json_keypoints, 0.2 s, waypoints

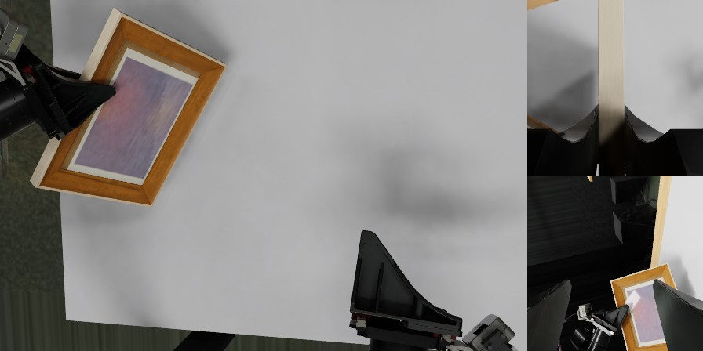R 313 -154 266, 96 -10 -27, -27 7 -96, 80. L 490 191 204, 49 -64 -59, -45 -77 46, 17. Camera 454 -188 864, -11 25 -96, -2 -97 -25
{"right": {"points": [198.0, -141.9, 298.6, 326.2, -157.2, 314.1, 299.6, -150.0, 217.9]}, "left": {"points": [431.4, 267.5, 274.7, 481.9, 176.6, 212.0, 498.5, 205.1, 195.0]}}

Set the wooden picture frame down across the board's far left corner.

{"right": {"points": [199.3, -143.3, 297.7, 327.8, -157.0, 312.1, 300.3, -149.9, 216.2]}, "left": {"points": [452.2, 278.7, 249.0, 493.8, 189.8, 179.2, 506.1, 203.6, 171.8]}}
